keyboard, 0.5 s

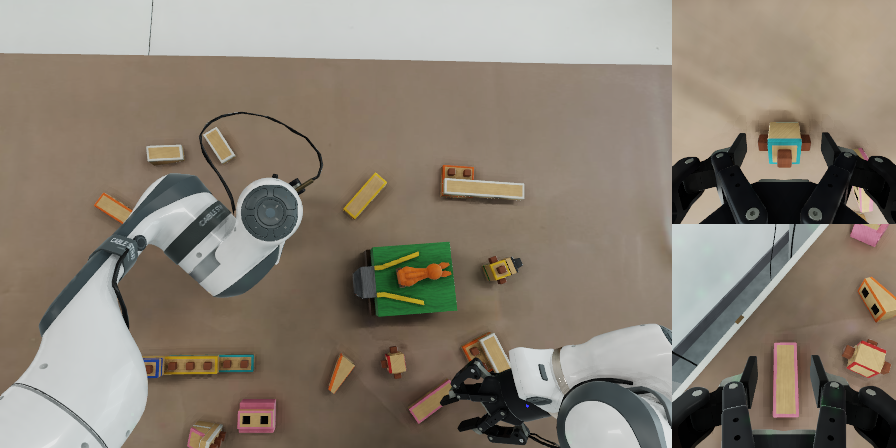R 216 753 -203, -58 71 -40, -56 0 83, 47. L -118 844 165, -15 97 21, -83 0 -56, 79. Camera 864, 2 99 15, 100 -2 0

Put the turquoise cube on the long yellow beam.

R> x1 L> a1 f3
